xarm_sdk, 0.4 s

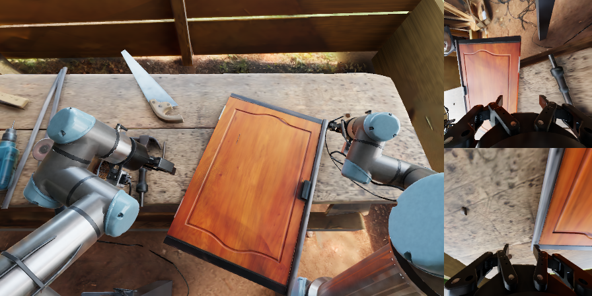R 614 -469 69, 47 -18 -86, 37 93 0, 62. L 424 183 164, 4 -38 -92, 29 89 -35, 88. Camera 178 -1 814, 44 0 -90, -1 -100 0
right.set_servo_cartesian([614.1, -469.4, 69.5, 179.9, 30.4, 158.4])
right.set_gripper_position(599)
left.set_servo_cartesian([424.0, 183.3, 164.2, -159.2, 8.4, 165.2])
left.set_gripper_position(850)

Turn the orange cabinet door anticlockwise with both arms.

right.set_servo_cartesian([613.9, -469.1, 69.2, 179.9, 30.3, 158.5])
right.set_gripper_position(603)
left.set_servo_cartesian([367.8, 115.7, 59.8, -149.9, -0.4, 158.2])
